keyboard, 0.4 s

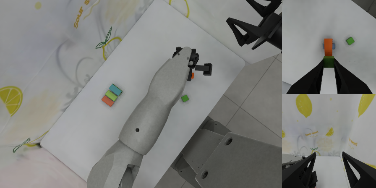R 253 403 242, -79 11 60, 60 0 80, 74. L 187 722 146, 21 98 -3, -14 0 -99, 28. Camera 839, 0 100 7, 100 0 0

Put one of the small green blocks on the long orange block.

L> d1 f8 s1 x28
